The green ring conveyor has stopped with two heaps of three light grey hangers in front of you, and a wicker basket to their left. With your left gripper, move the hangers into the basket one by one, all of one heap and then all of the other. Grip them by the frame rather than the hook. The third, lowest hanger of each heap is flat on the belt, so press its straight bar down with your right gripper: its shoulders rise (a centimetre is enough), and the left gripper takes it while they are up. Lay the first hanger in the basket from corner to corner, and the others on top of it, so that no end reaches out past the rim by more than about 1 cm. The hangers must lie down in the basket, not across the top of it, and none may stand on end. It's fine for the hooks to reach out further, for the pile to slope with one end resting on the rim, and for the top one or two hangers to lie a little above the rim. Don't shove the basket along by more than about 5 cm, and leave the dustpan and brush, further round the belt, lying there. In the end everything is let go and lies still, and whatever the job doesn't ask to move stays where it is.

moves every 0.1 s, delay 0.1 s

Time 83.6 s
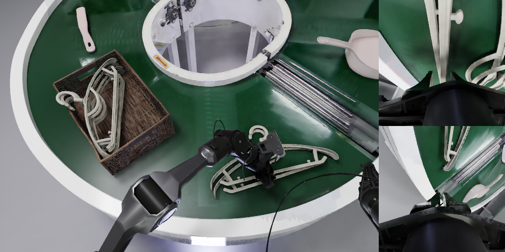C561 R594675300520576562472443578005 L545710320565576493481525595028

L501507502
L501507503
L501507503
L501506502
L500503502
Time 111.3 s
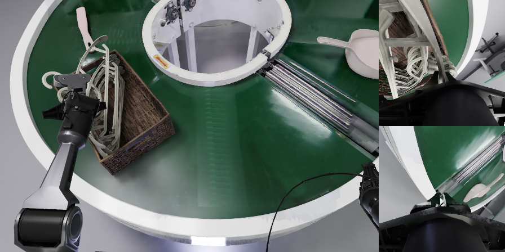C561 R594675300520576562473443578005 L403671359448567552415462464010

L502516501
L501515499
L501515497500499500492
L501510498
L502508499499499499492
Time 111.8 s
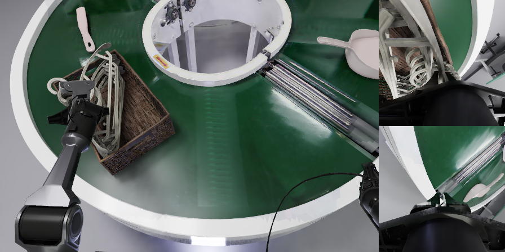C561 R594675300520576562473443578005 L403677359448568551415461464010

L502509501497500499492
L502511501496500499492
L503511502495501499492
L503509501495501498492
L503505500496501498492
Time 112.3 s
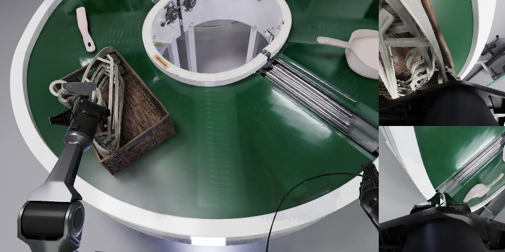C561 R594675300520576562473443578005 L403680359448570549415460466010

L502503499497500499492
L501502498
L501501498
L501501498
L501501498
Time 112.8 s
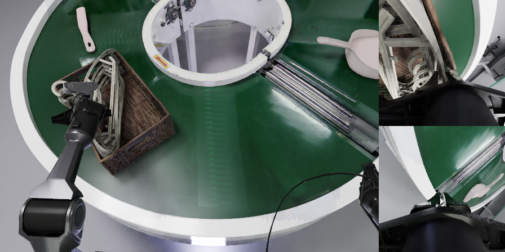C561 R594675300520576562473443578005 L403681359448571548415459468010

L501501499
hold
hold
hold
hold
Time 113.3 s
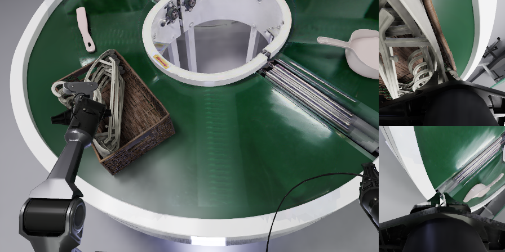C561 R594675300520576562473443578005 L404681359448571547414460467010

L501501499500500500514
L500501499500500500510
L500501499500500500506
hold
hold
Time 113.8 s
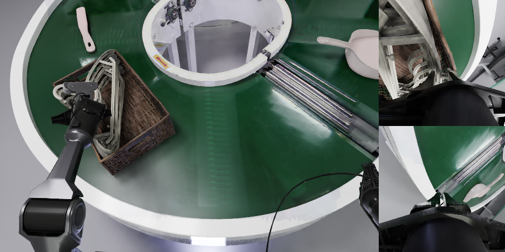C561 R594675300520576562473443578005 L404681359448571547414460467019

hold
L505485500
L509469500
L514460488504500495500
L519459477507501490500
L522468468510501486500
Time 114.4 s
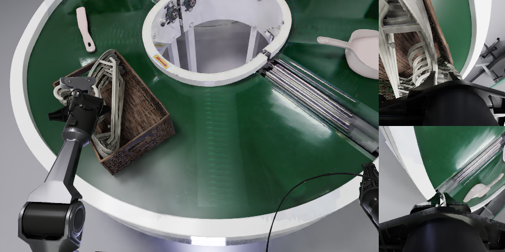C561 R594675300520576562473443578005 L406673357450572548414463466019

L523478465511502485500
L523486465511501485524
L524488469513501484524
L524488471514501484512
L525488472514501483500
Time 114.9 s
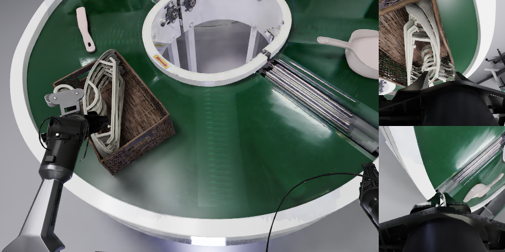C561 R594675300520576562473443578005 L414663341464573558409485462042

L525488473514501483500
L525488474514501482500
L524490477513501483500
L522492482512501485500
L519494488510501487500
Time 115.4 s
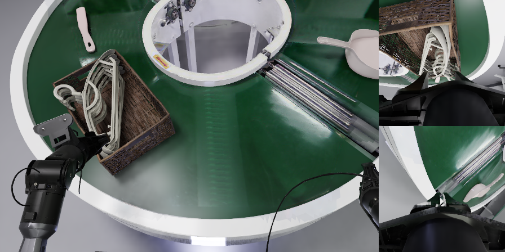C561 R594675300520576562473443578005 L422657323480568570408512462042

L514497498508501490500
L513497501507501491500
L512497502506501492500
L512497502506501492500
L511498504506501492500
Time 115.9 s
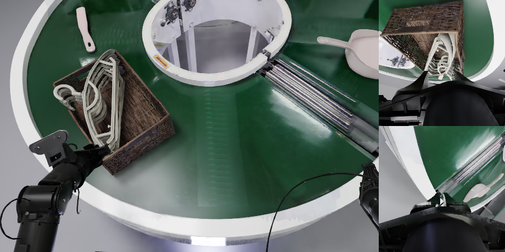C561 R594675300520576562473443578005 L426656317486565574410523463042

L511498505506501493500
L511498506505501493500
L510497507505501493500
L511497507505501493500
L510498509504502494500
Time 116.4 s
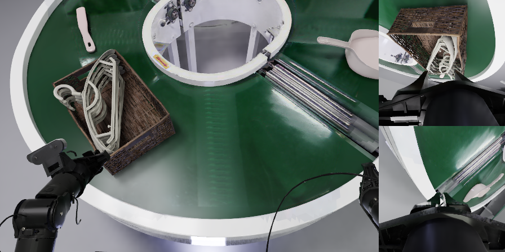C561 R594675300520576562473443578005 L427655314488563577411528463042

L508499512504501495500
L507499514503501496500
L507499514503502496500
L506498514503501496500
L506498514503502497500
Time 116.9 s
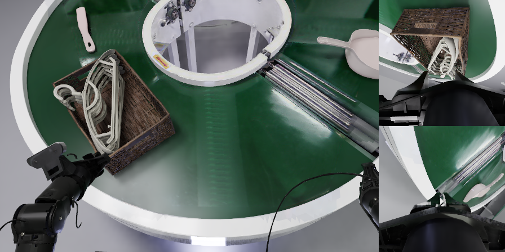C561 R594675300520576562473443578005 L428655313490562578412531464042

L505500513502501498500
L503500509
L502501506
L501501503
hold
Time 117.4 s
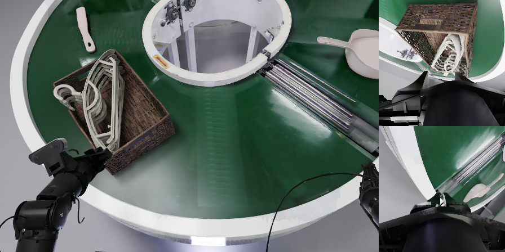C561 R594675300520576562473443578005 L429654316492560580412533466042

hold
hold
hold
hold
hold
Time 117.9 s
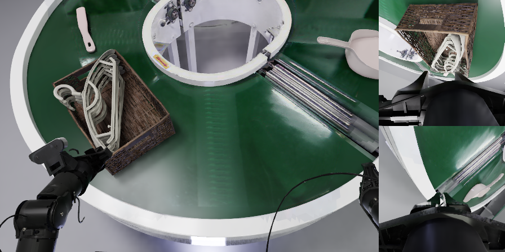C561 R594675300520576562473443578005 L429654316492560580413534465042

hold
hold
hold
hold
hold
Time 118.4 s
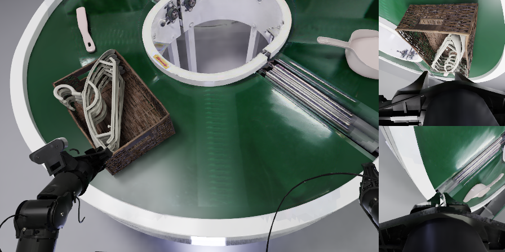C561 R594675300520576562473443578005 L429654316492560580412534466042

hold
hold
hold
hold
hold
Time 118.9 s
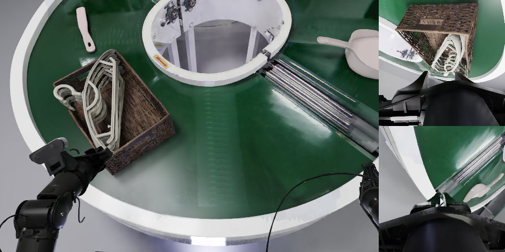C561 R594675300520576562473443578005 L429654316492560580412534466042

done
